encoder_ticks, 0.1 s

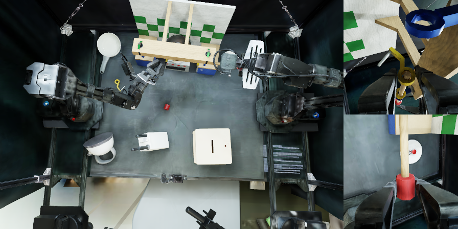R joints -11 -25 16 -19 87 -6, 115 -220 291, 36 12 -92, 93 -9 35, 23. L joints -2 7 46 -49 -86 -57, 150 60 274, 73 -59 33, -30 16 94, 23. Camera -200 22 1029, 18 1 -98, 2 -100 -1
1929,1766,2226,1830,3036,1979,23,2024,2129,2568,1488,1067,1404,23

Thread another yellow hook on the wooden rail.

1929,1765,2226,1830,3036,1982,0,2014,2146,2532,1468,1073,1429,0
